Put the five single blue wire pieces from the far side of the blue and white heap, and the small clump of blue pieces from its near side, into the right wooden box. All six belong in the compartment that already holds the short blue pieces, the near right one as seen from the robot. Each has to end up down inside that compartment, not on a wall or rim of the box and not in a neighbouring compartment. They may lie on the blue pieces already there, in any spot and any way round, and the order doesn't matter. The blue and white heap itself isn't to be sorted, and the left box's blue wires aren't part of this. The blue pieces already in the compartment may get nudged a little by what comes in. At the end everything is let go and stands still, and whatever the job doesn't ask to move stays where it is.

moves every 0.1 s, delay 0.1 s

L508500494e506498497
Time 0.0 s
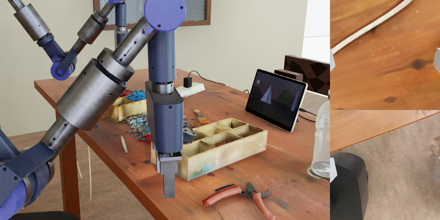C518 R499586414503600501515501401090e442572396 L455588651498600503520503402090e401573646

R498502503 L530497479499498499500e522492491
R498502503 L554492456497495499500e541483482
R499501503 L571486437496494499500e555473474
R499501502 L578478426497493498500e562464469
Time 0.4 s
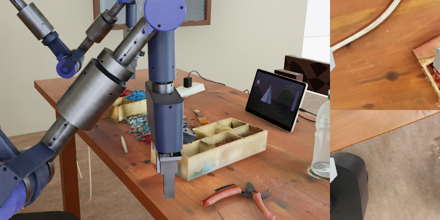C518 R499586414503600501515501401090e442572396 L469587638496600500525501403090e411569641

L576471422499492498500e562456467
L568466426501491498500e557451467
L555465437502490498500e548451471
L541469453502492498500e535458477
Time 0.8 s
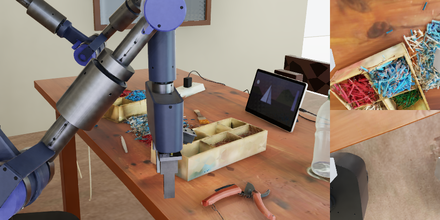C518 R499586414503600501515501401090e442572396 L497576607497600498538499408090e434553628

L526479474502495498500e521473486
L512490491501498498500e508489495
L505497501
L503499502
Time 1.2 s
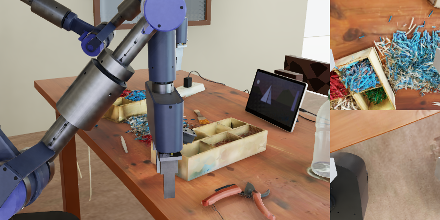C518 R499586414503600501515501401090e442572396 L505569596499600500544500410090e442543622

L503499502
L503498503
L503498503
L503499502
L504499502
L503498503
L502498502
L502499501
L502499502
L502499502
L502499502
L502499501
L502499501
L502499501
L502500501
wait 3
L504507500500503500500e500500504
L510528497500513499500e497504512
L514551496501523499500e493507520
L512566499501525500500e491508524
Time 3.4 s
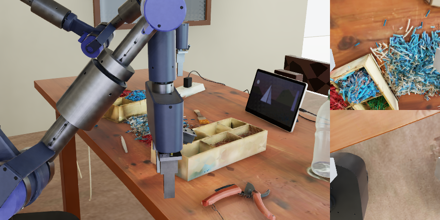C518 R499586414503600501515501401090e442572396 L509577594501600499531499405090e441544625

L508565503500522501500e491508522
L503546505500514501500e494505515
L501519503500505501500e498501507
L500503501
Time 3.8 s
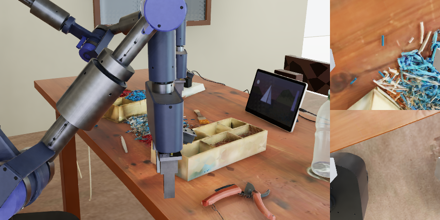C518 R499586414503600501515501401090e442572396 L511599595499600500505500400089e438546632

hold
hold
hold
L501504501500501499460
L501508501500501500460
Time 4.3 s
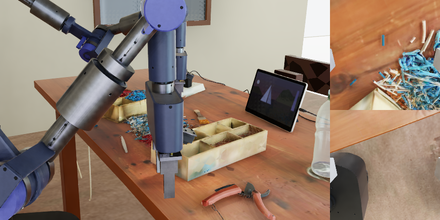C518 R499586414503600501515501401090e442572396 L511600595499600499504499400081e438547633

L501508501500500500460
L500508500500500500464
L500508500500501500478
L500507501500501500495
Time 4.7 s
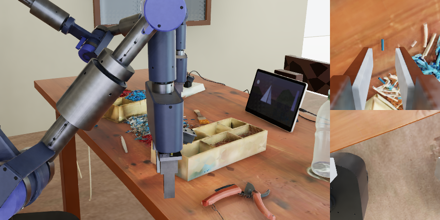C518 R499586414503600501515501401090e442572396 L512603595499600499503499400017e438547633

L500506501
L500505500
L500505500
L501505500
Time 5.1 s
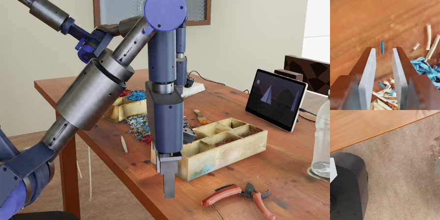C518 R499586414503600501515501401090e442572396 L512605595499600499503499400015e437548633

L501504501
L500503501
L500503500
L500503500
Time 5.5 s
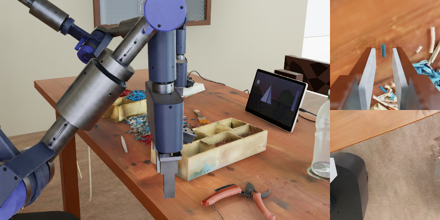C518 R499586414503600501515501401090e442572396 L512606595499600499503499400015e437548633

L500503500
L500503500
L500503501
L500502501
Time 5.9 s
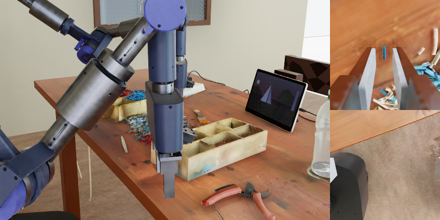C518 R499586414503600501515501401090e442572396 L512608595499600499503499400015e437548633

L500502500
L500503500
L500503500
L500503501
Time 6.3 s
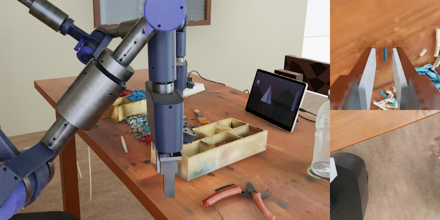C518 R499586414503600501515501401090e442572396 L512608595499600499503499400015e436549633

L500502501
L500502500
hold
hold
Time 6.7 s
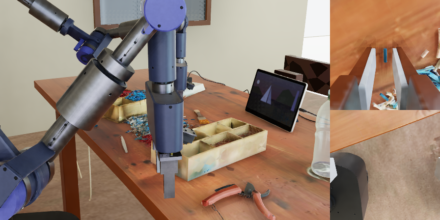C518 R499586414503600501515501401090e442572396 L512609595499600499503499400015e436549633

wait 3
L500501500
L500502500
L500503500
hold
hold
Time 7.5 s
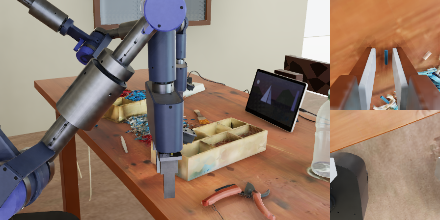C518 R499586414503600501515501401090e442572396 L512610596499600499503499400015e436549633

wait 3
L500500500500500500495
L500500500500500500495
L500500500500500500495
L500500500500500500495
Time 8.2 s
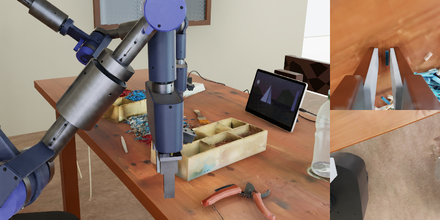C518 R499586414503600501515501401090e442572396 L512610596500600499503499400008e436549633

L500500500500500500495
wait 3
L500494500500500500507
L500488500
L500485500
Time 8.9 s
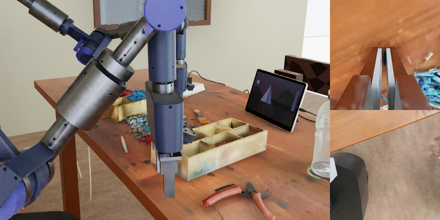C518 R499586414503600501515501401090e442572396 L512610596499600500503500400004e436549633

L500485500
L500485500
L500486500
L501490500
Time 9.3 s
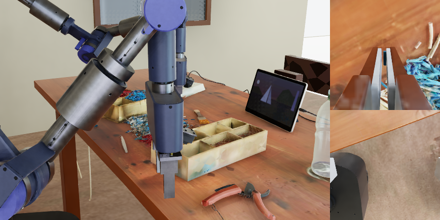C518 R499586414503600501515501401090e442572396 L511604595499600500502500400004e437548633

L501496500
hold
hold
hold
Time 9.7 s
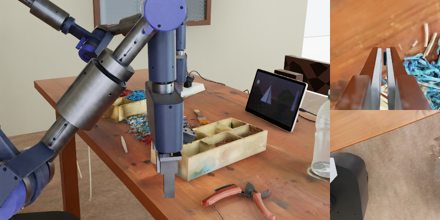C518 R499586414503600501515501401090e442572396 L512602595499600500502500400004e438547633

L501499496e501499499
L505497485499499498500e503496496
L511493470498498495500e506493493
L515490456497497494500e510488489
L516487443495496493500e513484485
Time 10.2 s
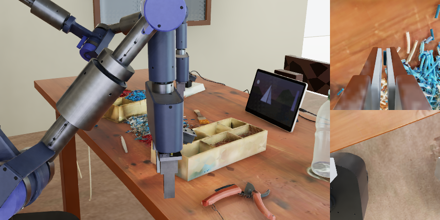C518 R499586414503600501515501401090e442572396 L515600587503600498505498400004e440544631

L516484432493495492500e514481482
L514484425492494492500e515477479
L511482419492493492500e515474476
L506482416491492493500e515471474
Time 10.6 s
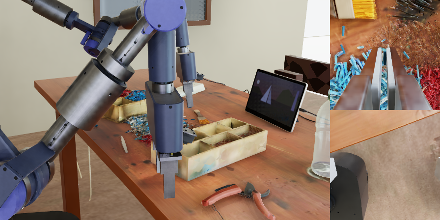C518 R499586414503600501515501401090e442572396 L522593554517598487516485402004e446534622

L501483415489492494500e514470473
L498485418489491496500e512469473
L494486422489490497500e511467471
L492488427489490498500e508468472
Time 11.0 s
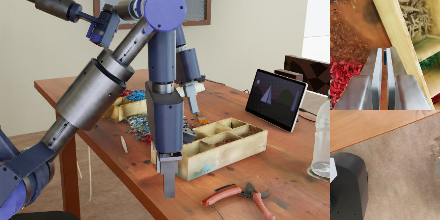C518 R499586414503600501515501401090e442572396 L521588523525594476527470408004e451524612

L491491435489490499500e506469473
L491493443489489500500e504471475
L492495452490489501500e502472477
L494496460491490501500e501475478
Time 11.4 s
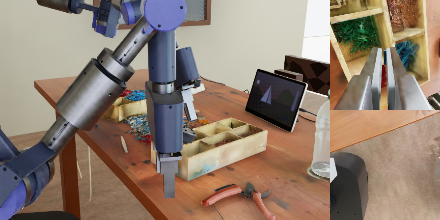C518 R499586414503600501515501401090e442572396 L518585497530589466542455421004e454511601

L496497467492491501500e500478481
L498498474493492501500e499481483
L499498480494494501500e499485487
L500498487496495500500e499489490
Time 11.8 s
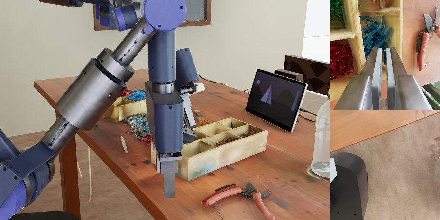C518 R499586414503600501515501401090e442572396 L516584484534585460553448433004e454503594

L500499493498497500500e499493494
L500500497e499497497
hold
hold
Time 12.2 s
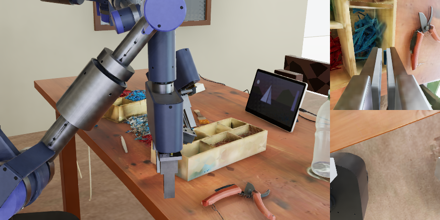C518 R499586414503600501515501401090e442572396 L516584481535584459556446437004e453500591

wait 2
L501505497e498504496
L503518491500502500500e493515486
L505531484499503500500e486525477
L503539482499502500500e481531472
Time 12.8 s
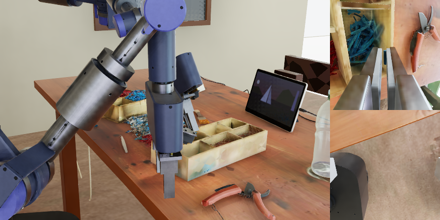C518 R499586414503600501515501401090e442572396 L518588478535584458554445436004e451503588

L501536486499502500500e481528474
L498526491e486519483
L498511496e494508493
L498502498
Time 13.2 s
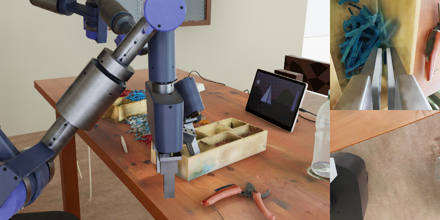C518 R499586414503600501515501401090e442572396 L519600474534584457552445435004e445513579

hold
hold
hold
L500500500500500499514
L501500500500500499506
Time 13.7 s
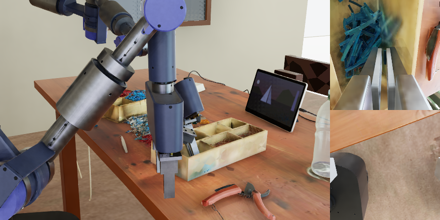C518 R499586414503600501515501401090e442572396 L519600473534583456552445435008e445513578

hold
hold
hold
hold
